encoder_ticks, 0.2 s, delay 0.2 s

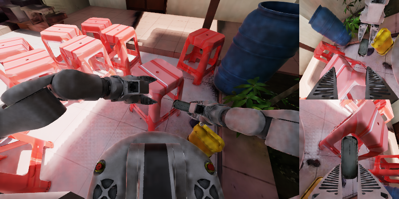R joints -72 -80 -8 -159 18 -65 2, 413 -195 359, 66 17 -73, 74 -27 61, 46. L joints 50 67 14 -158 -4 44 -37, 415 5 488, 51 -63 -59, -77 -3 -64, 90. Base. Head 0 50. Camera 40 26 881, 64 0 -77, 0 -100 0
1230,1141,1951,239,2258,1308,2066,46,2615,2809,2213,246,2007,2548,1629,90,0,0,2048,2048,2621

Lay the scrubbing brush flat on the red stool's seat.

1637,1149,1597,201,2001,1316,2338,2,2619,2801,2215,242,2016,2553,1625,89,0,0,2048,2048,2621
